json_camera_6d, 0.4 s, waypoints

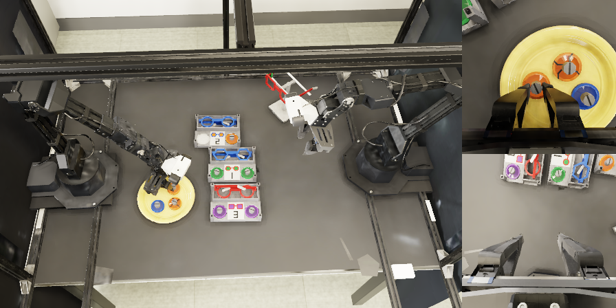R 198 -29 1125, -34 54 77, -15 -84 52, 51. L -181 101 1285, 32 58 75, -40 80 -45, 16. Camera 1175, 0 -52 -86
{"right": {"position": [0.198, -0.029, 1.125], "rotation": [-0.926, -0.061, -0.372, -0.154, -0.840, 0.520], "gripper": 0.051}, "left": {"position": [-0.181, 0.101, 1.285], "rotation": [0.859, 0.161, -0.487, -0.404, 0.796, -0.450], "gripper": 0.016}}

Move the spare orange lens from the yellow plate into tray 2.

{"right": {"position": [0.198, -0.029, 1.125], "rotation": [-0.927, -0.060, -0.371, -0.154, -0.841, 0.519], "gripper": 0.051}, "left": {"position": [-0.172, 0.064, 1.236], "rotation": [0.856, 0.119, -0.503, -0.375, 0.813, -0.445], "gripper": 0.000}}
